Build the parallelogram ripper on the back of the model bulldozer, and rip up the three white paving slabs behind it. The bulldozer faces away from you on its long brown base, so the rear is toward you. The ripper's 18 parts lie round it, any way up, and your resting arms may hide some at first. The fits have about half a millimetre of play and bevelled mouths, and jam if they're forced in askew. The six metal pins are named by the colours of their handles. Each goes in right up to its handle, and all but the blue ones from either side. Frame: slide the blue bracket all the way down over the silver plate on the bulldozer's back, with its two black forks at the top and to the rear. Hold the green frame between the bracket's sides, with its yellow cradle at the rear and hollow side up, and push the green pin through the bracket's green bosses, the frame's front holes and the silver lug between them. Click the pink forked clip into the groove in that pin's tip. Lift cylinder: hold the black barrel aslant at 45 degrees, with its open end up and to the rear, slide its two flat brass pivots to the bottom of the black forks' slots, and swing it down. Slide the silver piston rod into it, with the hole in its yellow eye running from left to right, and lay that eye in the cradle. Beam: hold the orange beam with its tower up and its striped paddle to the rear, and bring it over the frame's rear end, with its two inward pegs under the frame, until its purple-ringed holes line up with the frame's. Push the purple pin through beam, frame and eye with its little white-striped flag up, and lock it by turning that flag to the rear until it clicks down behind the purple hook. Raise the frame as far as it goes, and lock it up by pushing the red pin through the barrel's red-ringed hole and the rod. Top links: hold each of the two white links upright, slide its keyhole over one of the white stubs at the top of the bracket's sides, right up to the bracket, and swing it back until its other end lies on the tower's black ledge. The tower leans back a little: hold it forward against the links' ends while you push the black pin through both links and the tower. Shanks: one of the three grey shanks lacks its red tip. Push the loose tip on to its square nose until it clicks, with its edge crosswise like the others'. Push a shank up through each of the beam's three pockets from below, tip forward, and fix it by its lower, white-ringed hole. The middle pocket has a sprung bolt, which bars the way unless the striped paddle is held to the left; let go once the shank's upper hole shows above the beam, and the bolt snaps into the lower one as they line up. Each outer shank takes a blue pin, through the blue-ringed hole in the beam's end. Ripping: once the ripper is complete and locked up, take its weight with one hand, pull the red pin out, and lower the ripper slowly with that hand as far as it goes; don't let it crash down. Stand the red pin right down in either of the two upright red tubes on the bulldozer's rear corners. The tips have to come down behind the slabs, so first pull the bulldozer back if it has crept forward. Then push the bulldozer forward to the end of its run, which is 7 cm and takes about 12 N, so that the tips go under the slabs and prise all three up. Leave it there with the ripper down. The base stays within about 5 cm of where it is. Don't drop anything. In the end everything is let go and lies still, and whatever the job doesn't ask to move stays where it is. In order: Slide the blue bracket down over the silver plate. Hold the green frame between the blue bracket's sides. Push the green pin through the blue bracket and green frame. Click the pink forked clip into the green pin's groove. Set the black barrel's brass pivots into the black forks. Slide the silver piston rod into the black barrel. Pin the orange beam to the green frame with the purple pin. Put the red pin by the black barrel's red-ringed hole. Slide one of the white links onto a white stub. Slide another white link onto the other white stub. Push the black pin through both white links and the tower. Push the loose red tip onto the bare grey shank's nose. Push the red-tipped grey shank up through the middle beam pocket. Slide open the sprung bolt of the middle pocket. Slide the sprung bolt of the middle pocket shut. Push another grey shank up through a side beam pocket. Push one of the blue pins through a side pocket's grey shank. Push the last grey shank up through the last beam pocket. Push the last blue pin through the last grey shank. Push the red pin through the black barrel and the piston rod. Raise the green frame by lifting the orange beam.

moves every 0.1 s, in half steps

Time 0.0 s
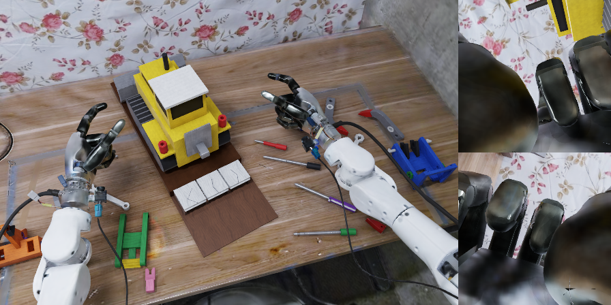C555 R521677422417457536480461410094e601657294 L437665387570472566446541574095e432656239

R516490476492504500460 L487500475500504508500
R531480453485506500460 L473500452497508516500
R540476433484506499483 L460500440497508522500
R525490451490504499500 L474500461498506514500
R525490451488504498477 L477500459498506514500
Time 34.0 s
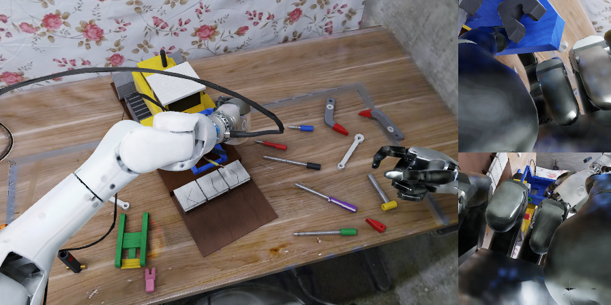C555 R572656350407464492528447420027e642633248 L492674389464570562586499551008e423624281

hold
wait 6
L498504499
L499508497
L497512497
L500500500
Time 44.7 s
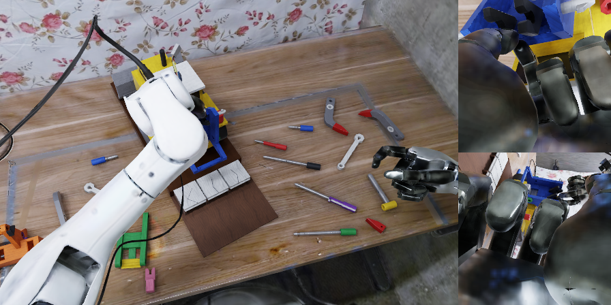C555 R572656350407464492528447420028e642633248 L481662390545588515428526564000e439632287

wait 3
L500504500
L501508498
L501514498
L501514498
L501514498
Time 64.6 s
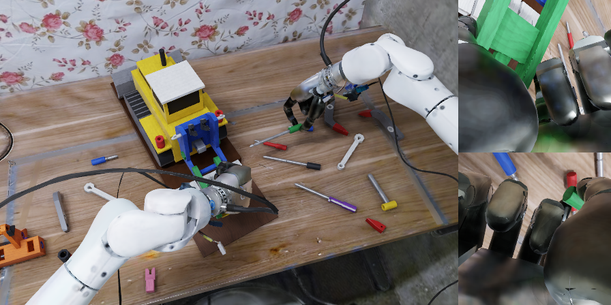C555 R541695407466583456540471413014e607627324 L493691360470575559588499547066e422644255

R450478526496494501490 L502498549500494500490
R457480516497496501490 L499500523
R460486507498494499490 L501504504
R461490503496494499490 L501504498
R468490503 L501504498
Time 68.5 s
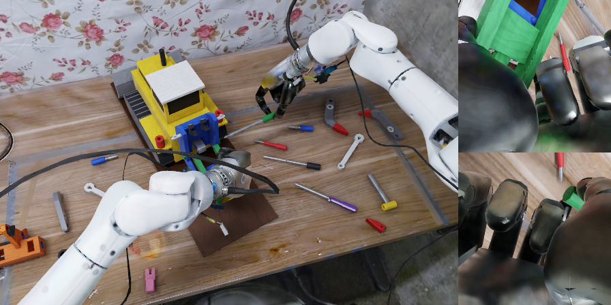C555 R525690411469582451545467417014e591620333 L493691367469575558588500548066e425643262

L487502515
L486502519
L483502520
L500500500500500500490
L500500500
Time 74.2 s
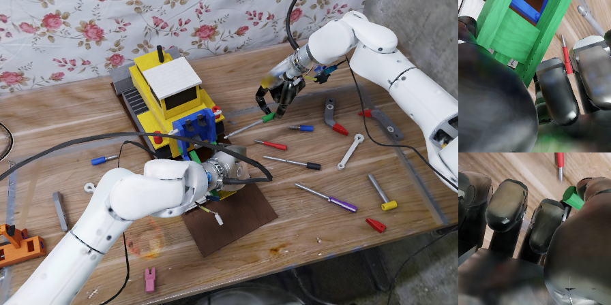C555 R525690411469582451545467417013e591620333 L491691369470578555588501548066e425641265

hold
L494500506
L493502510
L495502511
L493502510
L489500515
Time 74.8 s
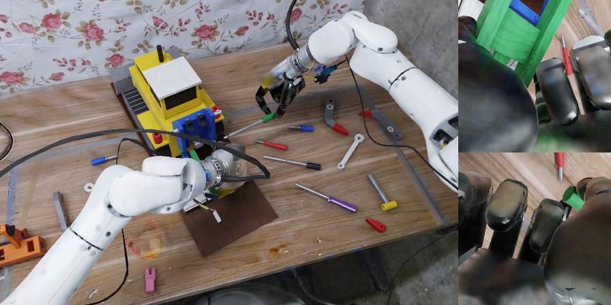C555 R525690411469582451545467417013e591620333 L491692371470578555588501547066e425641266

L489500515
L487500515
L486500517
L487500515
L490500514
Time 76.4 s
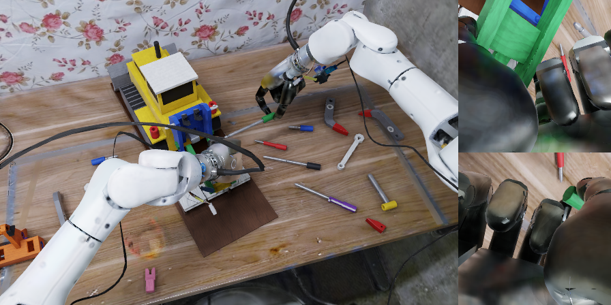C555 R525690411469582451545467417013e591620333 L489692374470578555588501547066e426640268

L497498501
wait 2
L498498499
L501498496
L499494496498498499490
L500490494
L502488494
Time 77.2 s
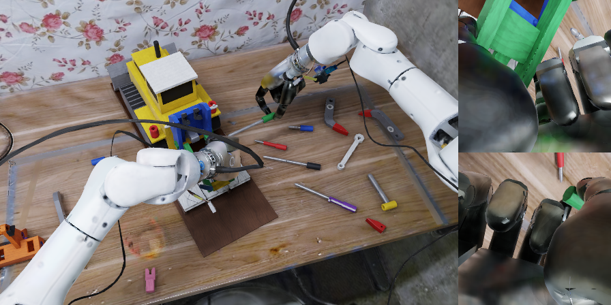C555 R525690411469582451545467417013e591620333 L488690374469578554587501549066e425639268

L500488494498500499490
L500492494
L499498496
L499502496
L499504496
L499504496
L499504496
L499504496
L499504496
L497504501
L494506506
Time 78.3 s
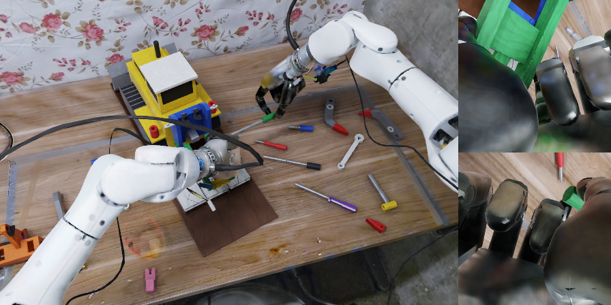C555 R525690411469582451545467417013e591620333 L487689374470579554587500549066e425639268

L493506510
L500500500
L500500500
L502502501
hold
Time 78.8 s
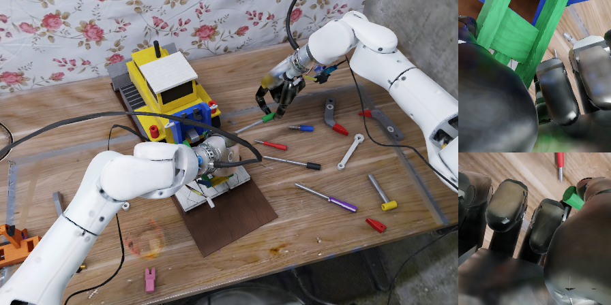C555 R525690411469582451545467417013e591620333 L487688376469579554587501549066e425638269

L503504499
L503504499
L503504499
L501504498
L498506499
L497506501
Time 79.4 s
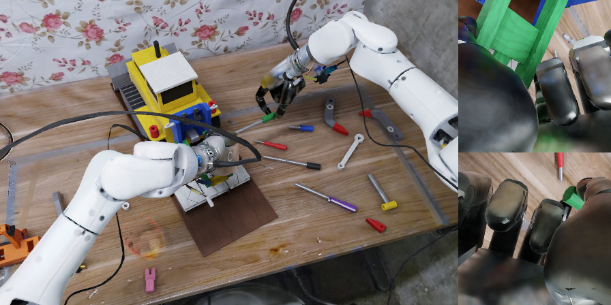C555 R525690411469582451545467417013e591620333 L487689376469579554587501549066e425638269

L495506503
L496506507
L495506511
L497504510
L498502508
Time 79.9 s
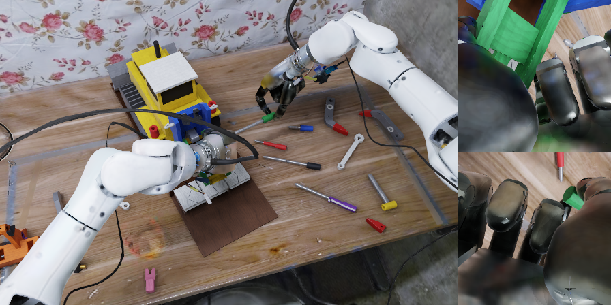C555 R525690411469582451545467417013e591620333 L486690378469579553587501549066e426638270

L498502508
L499500504
hold
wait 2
R497500503512500508490
R492500506524500516490
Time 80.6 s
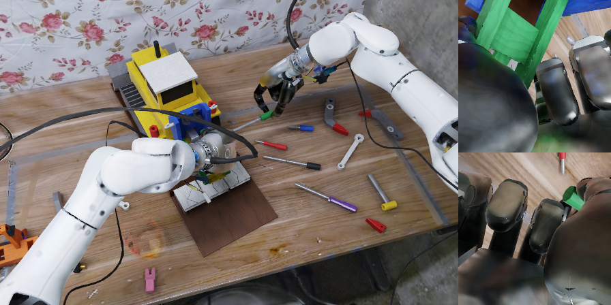C555 R523688412466583456547474415013e594622331 L485690378469579553587501549066e426637271

R499506502528500517490
R503512499529500515490
R502512501531500516490
R501510498530500518490
R501512498528500517490
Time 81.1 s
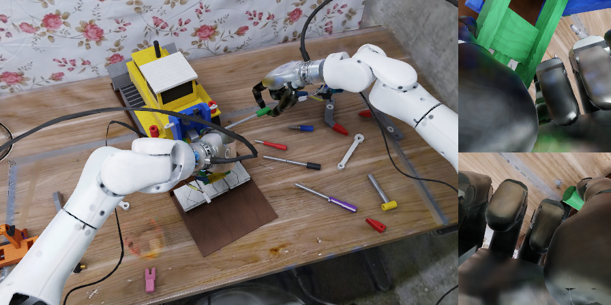C555 R521688414452585480549507413013e608630321 L485690378469579553587501549066e426637271

R503512499529502515490
R501512498529502515490
R499512497528500517490
R498512499528500517490
R498512499528500517490
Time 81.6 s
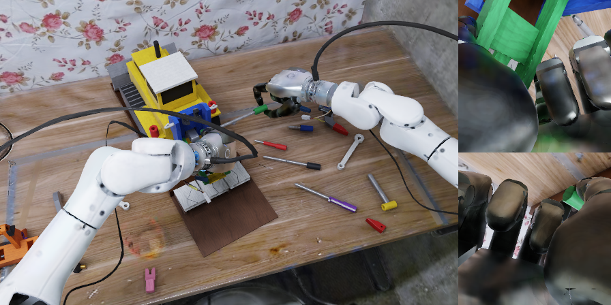C555 R520688416439579503545538419013e615636311 L485690378469579553587501549065e426637271

R496510499528500517490
R497512501528500517490
R499514504528502517490
R497514503528502517490
R499516497516500509490
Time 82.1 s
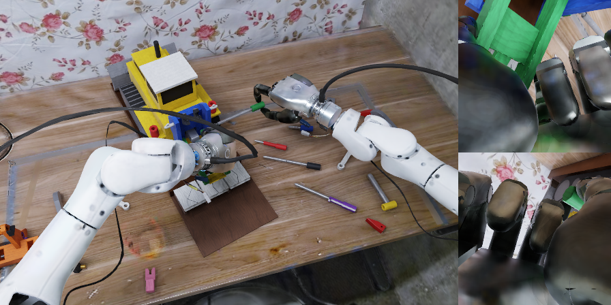C555 R518688418428566522537563432013e614642306 L485690378469579553587501549065e426637271

R501516496
R503504499
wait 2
R499500497
R497500497
hold
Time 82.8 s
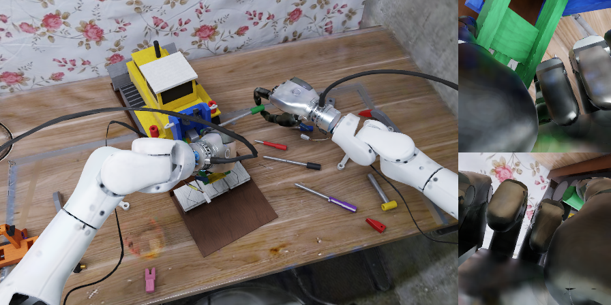C555 R518689417428565522537564433013e614642305 L485690378469579553587501549065e426637271

hold
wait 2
R495500496
R490500493
R490500493
R488500492
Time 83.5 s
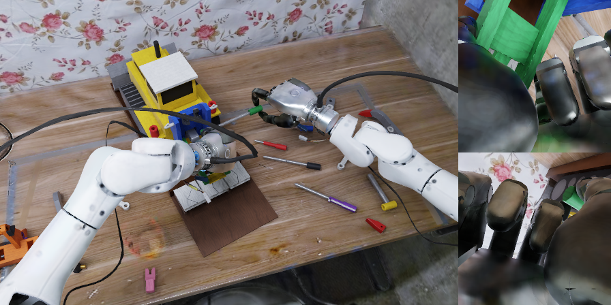C555 R517689416428565523537564433013e614643305 L485690378469579553587501549065e426637271

R487502494
R488502492500498500490
R486500490499494502490
R485500489
R488502492
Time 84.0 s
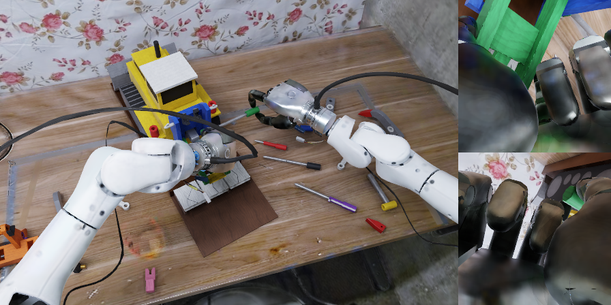C555 R514689415427565522538564434013e613643305 L485690378469579553587501549065e426637271

R488502490498502499490
R488500490
R492500493
hold
hold
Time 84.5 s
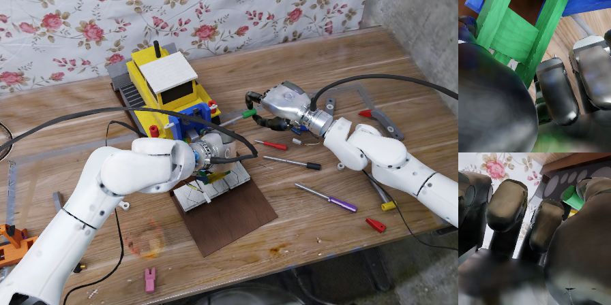C555 R513689414427565522537564433013e613644304 L485690378469579553587501549065e426637271

hold
L500502500501500498514
L502504501500500500507
L500502500500500500515
L500500500500502500508
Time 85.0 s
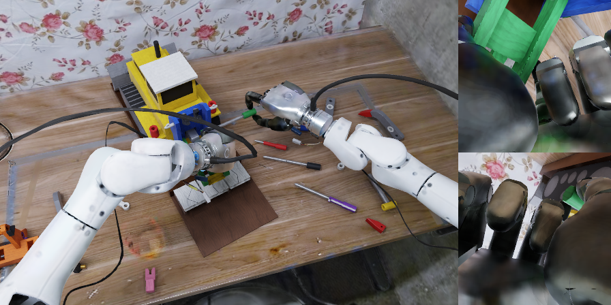C555 R513689414428565522537564433013e613644304 L485690379469579554587501549072e425637271

L500500500500502500513
L497500501500500500509
L500502500498500499505
hold
hold
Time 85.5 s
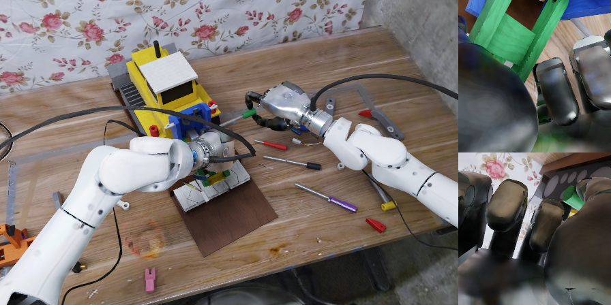C555 R513689413427565522538564433013e613644304 L484690379469579553587501549082e425637271

hold
hold
R496502499
R492502498
R489502495
R487500494
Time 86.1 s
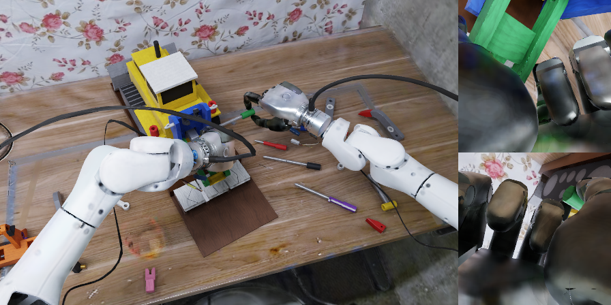C555 R511689413428565522538564433013e613644304 L485690379469579553587501549082e425637271

R488500492
R486500491
R486502491
R484502491
R484500491
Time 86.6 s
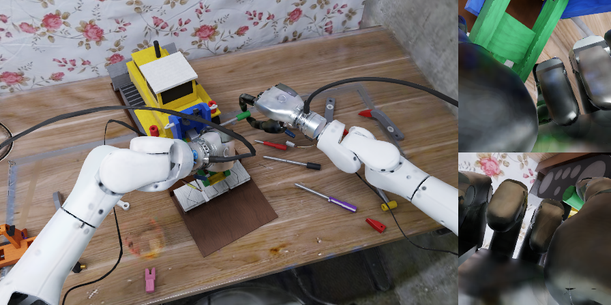C555 R509689412428565522538564433013e612645304 L485690379469579553587501549082e425637271

R485500489
R485500489
R485502489
R484502491
R484502491
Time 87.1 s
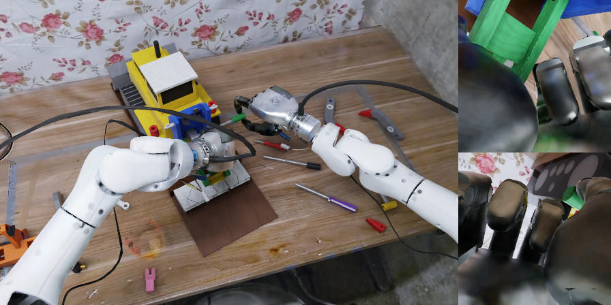C555 R505689410428565522538564433013e611646303 L485690379469579553587501549082e425637271

R485500489
R485500489
R485502489
R484502491
R485502489
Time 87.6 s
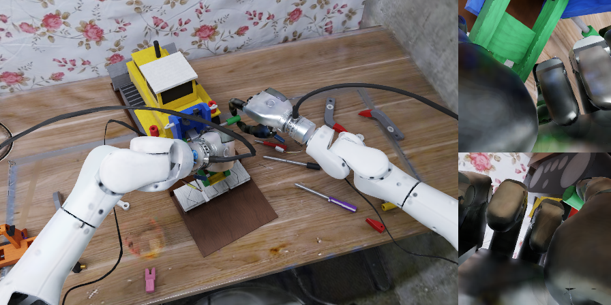C555 R502689408428565522538564433013e610647303 L485690379469579553587501549082e425637271

R485500489
R485500489
R484502491
R485502489
R485502489
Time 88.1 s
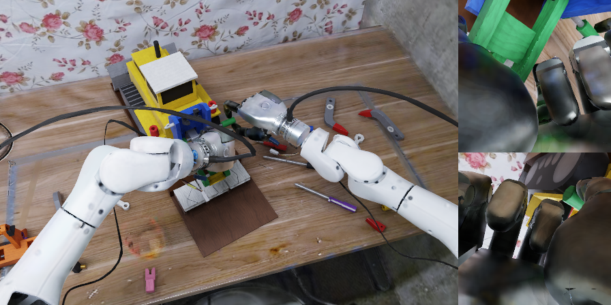C555 R499689406428565522538564433013e609648302 L485690379469579553587501549082e425637271

R485500489
R485502489
R485502489
R485502489
R484502491
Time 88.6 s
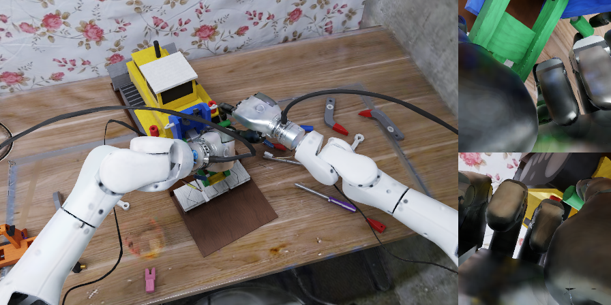C555 R496689404428565522537564433013e608649302 L485690379469579553587501549082e425637271

R484502491
R485500489
R486502490
R486502490
R490502493
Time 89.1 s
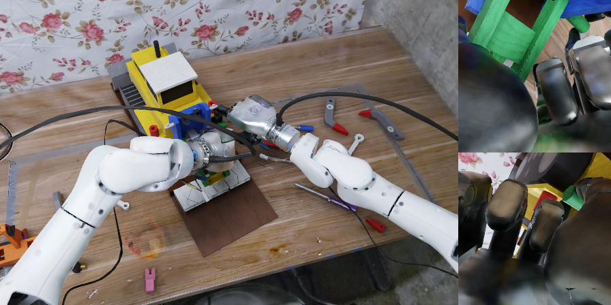C555 R493689403428565522537564433013e606650301 L485690379469579553587501549082e425637271

R492500493
R495500494
R497502495
R497502495
R497502497
R497500497
R497500497
R497502497
R497500497
R497500497
R497500497 L502480486
R497500497 L507460471
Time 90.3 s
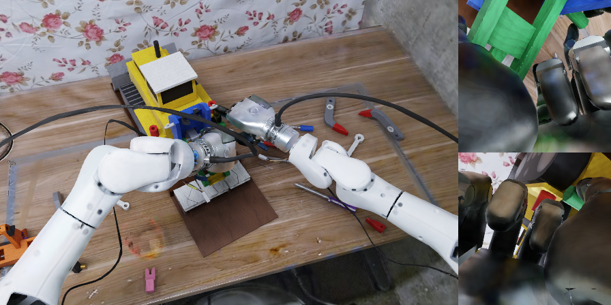C555 R493689403428565522537564433013e606650301 L485688377470579553587501549082e425637270

L478458468501496496500
L446470471498492493500
L432484475497490495500
L431486479497490495500
L430488474496490492500
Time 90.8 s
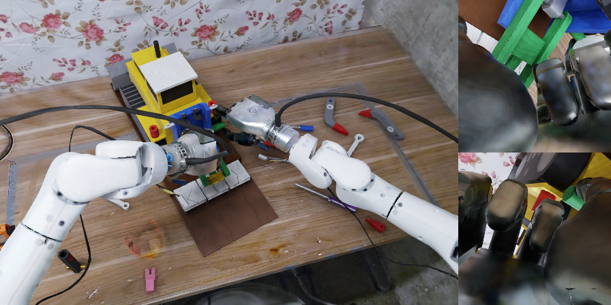C555 R493689403428565522537564433013e606650301 L474681370472582549584497554082e417635262

L425488477496490492500
R504500489 L425488477496490492500
R508500480 L426488475496490492500
R510502476 L426488475496492492500
R510502474 L426488475496492492500
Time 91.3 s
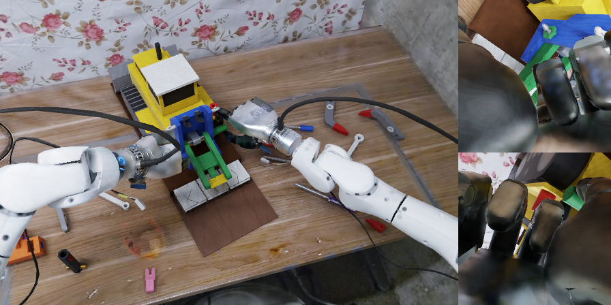C555 R494689400428565522537564433013e608650299 L458678364475586544580492559082e409630252

R513502473 L422490476495490494500
R513502473 L424492476495488494500
R510502474 L426492475496490492500
R510502474 L424490475496490492500
R512502474 L422490476495490494500
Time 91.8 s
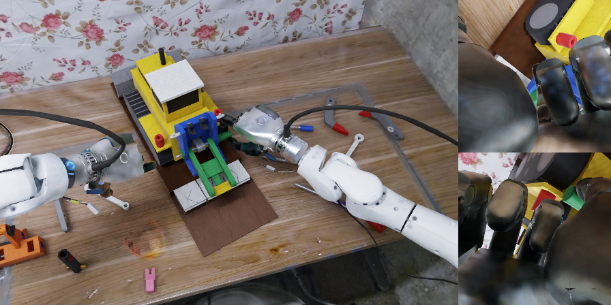C555 R497689395428565522537564433013e612650296 L441675358478589540575489566082e404624244

R510502476 L424490476495490494500
R509502478 L422490474494490492500
R508502481 L426490475495490494500
R504502487 L450496485497492497500
R504502489 L464496487497494497500
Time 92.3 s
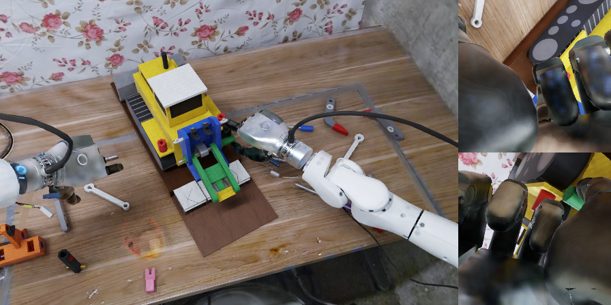C555 R499689392428565522537564433013e615650293 L427673354481592535570487571082e401618238

R503502490 L467496486497496495500
R501502490 L460494488499496497500
R500502492 L466498489498496499500
R500502492 L471498491498496499500
R500502494 L478498491
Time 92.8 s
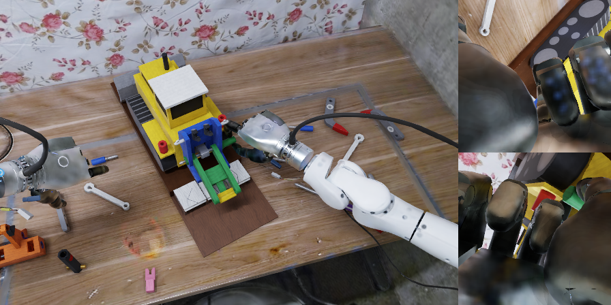C555 R499689391428565522537564433013e616650293 L420671351482593533567487573082e400616236

R500502494 L481498492499496497500
R500502492 L481500492
R500502492 L481500494
R500502494 L487500496
R499502496 L492500498
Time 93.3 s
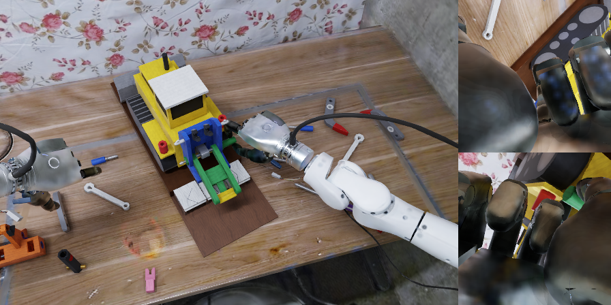C555 R499689391428565522537564433013e616650292 L417671350483593533566486574082e399615235

R496502499 L496498499
L496500499
hold
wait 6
R499502497500500500514
R499502497500500500509
